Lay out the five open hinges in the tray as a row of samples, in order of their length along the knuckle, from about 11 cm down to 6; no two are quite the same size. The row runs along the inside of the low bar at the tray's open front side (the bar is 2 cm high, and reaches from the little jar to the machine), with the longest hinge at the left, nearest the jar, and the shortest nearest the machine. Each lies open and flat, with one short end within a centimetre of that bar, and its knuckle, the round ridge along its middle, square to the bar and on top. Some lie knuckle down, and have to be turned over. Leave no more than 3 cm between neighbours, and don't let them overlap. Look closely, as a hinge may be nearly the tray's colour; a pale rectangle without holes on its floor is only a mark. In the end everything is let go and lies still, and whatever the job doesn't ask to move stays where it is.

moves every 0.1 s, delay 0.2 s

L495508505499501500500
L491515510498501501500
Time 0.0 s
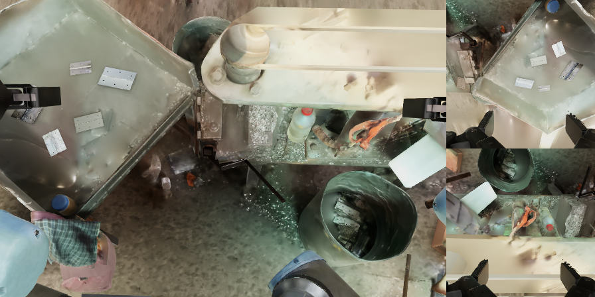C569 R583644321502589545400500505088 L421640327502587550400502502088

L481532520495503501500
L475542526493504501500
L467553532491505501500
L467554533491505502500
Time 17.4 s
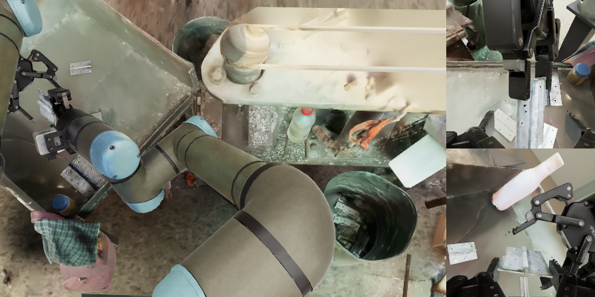C569 R400700351433550555515437576064 L396706354539586468436500423087

R500497500469524525490
R500497501481515517490
R500498500487510511490
R500497500495504505490
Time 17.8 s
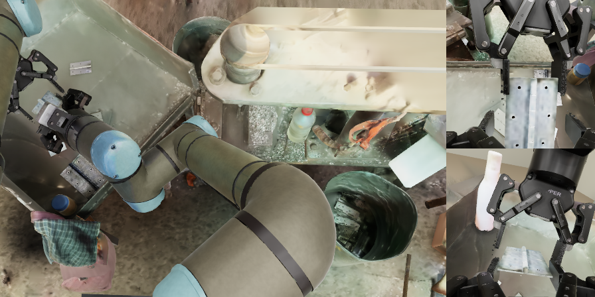C569 R401700351434551555555483582064 L396706354539586468436500423087

R501500500497502502490
hold
hold
hold
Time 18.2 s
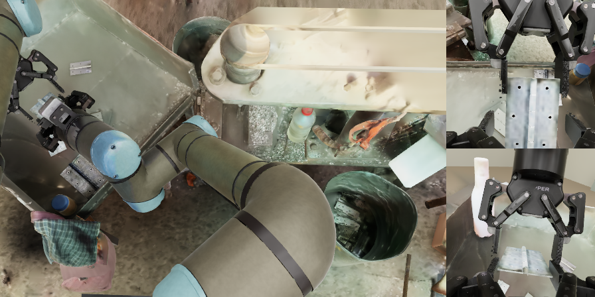C569 R401700351433550555558490581064 L396706354539586468436500423087

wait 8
L499499500
L498497499
L498498499
L498499499
L499500500500500500460
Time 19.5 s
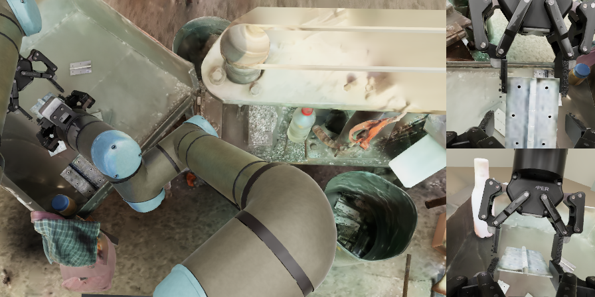C569 R401700351433550555558490581064 L396705354539586468436500423087

L499500500500500500460
L499500500500500500460
L500500499500500500475
R500499500500500500523 L500500500501500500482
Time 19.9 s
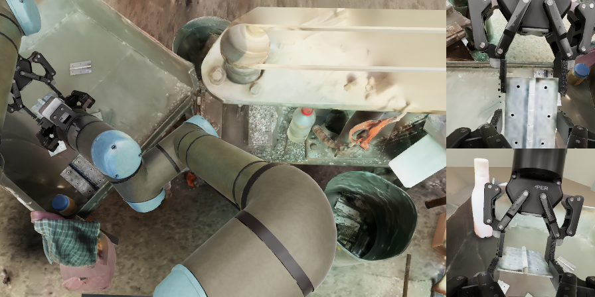C569 R401700351433550555558490580064 L396705354539586468436500423063

R500499500500500500523 L500500500501500500482
R508494494500500500523 L500500500500500500482
R515490488500500500514
R532480478
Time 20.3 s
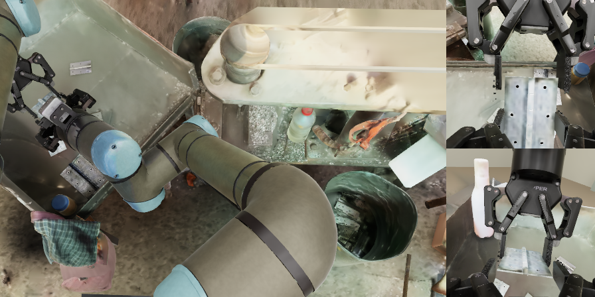C569 R401699350433550555558490581085 L396705354539586468436500423063

R543473473
R556467469 L504507498502500503490
R559467469 L509513496504500505490
R564469471 L518524491507500509490
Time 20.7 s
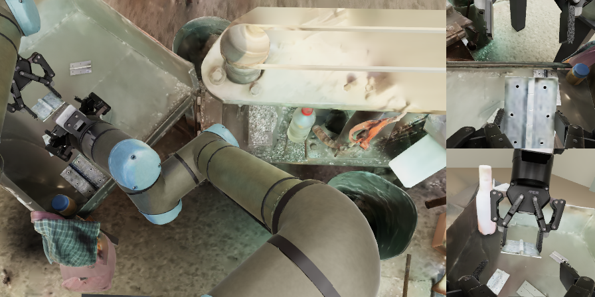C569 R415690341433550555558490581087 L396706354538587468437500423063

R565469472 L523531489509500511490
R567470474 L529539485512500514490
R566471475 L531541485513500515490
R568473477 L532542485513500516490
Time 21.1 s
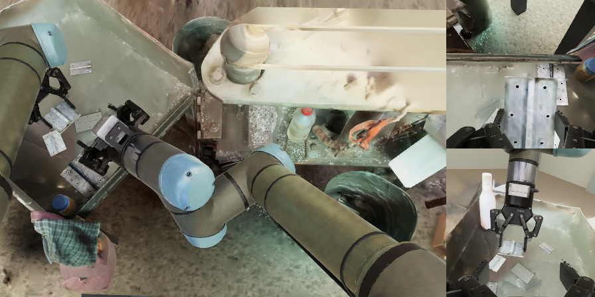C569 R439678330433550555558490581087 L404717350526594478437500423063

R568473478 L531542486512500516490
R569473479 L526535488510500513490
R569474480 L522529489509500510490
R570475481 L514518493506500507490
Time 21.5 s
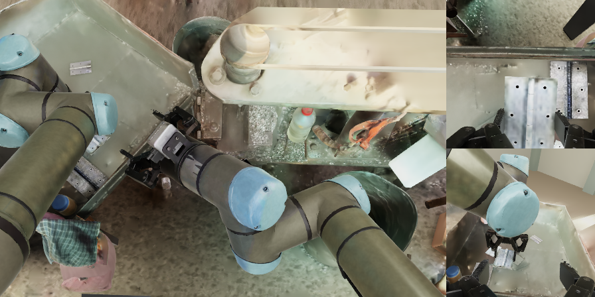C569 R464668322433550555558490581087 L415733345507600494437499423063

R570475482 L510513495504501505490
R559479485 L504505499
R549483488 L502502499
R532489493
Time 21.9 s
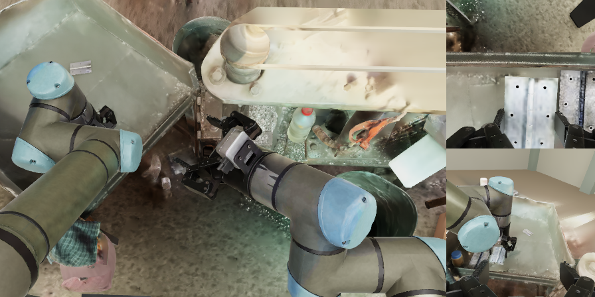C569 R489659315433550555558490580087 L419738343500600500436500423063

R523491496
R509497498
R504498499
hold
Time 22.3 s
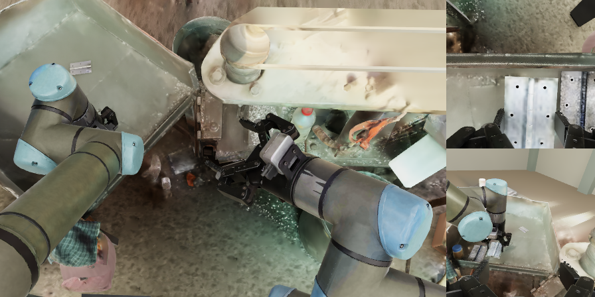C569 R499656313433550555559490580087 L419738343500600500436500423063

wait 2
L501510499500498500490
L503519498
L503525498500497500490
L503523498
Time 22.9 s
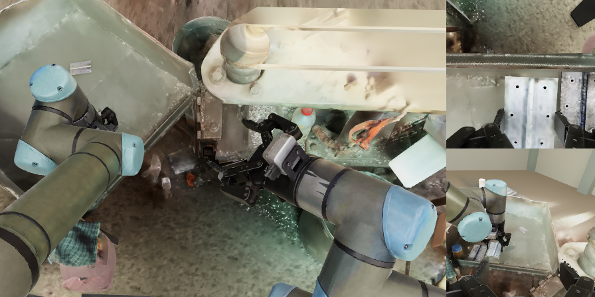C569 R499656312433550555558490580087 L419741342500600500437500422063

L501517499
L500512499
L500505500
L500503500
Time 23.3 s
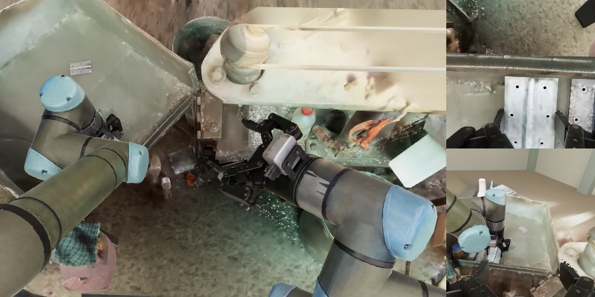C569 R499656312433550555558490580087 L420747342500600500438500421063

hold
hold
L500500500500500500514
L500500500500500500507
